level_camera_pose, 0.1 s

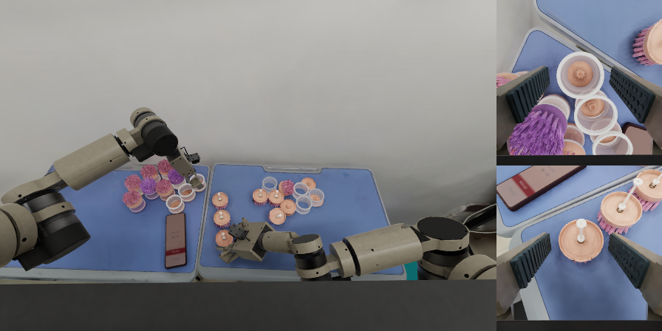R -65 684 245, -56 77 30, 49 1 87, 63. L -176 677 450, 21 97 12, 49 0 -87, 65. Base. Head 0 53. Camera 721, 0 80 60, 100 0 0
R484671311444577530549501587063 L456669363521597512549500413065 B500500500 E500500

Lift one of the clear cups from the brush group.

R484670311444577530550502587063 L456670363521597512549500413065 E500499
